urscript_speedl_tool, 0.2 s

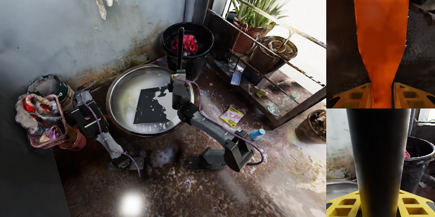R 66 608 543, 4 1 100, 100 -3 -4, 22. L -444 895 461, -10 99 -1, 9 2 100, 18. Camera 958, -1 87 50, 100 2 0

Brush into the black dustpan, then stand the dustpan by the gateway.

speedl(in_tool([0.000, 0.000, 0.000, 0.00, 0.00, 0.00]), a=5) # right
rq_move(255) # right
speedl(in_tool([-0.048, -0.115, -0.083, -0.07, 0.01, 1.02]), a=5) # left
rq_move(255) # left
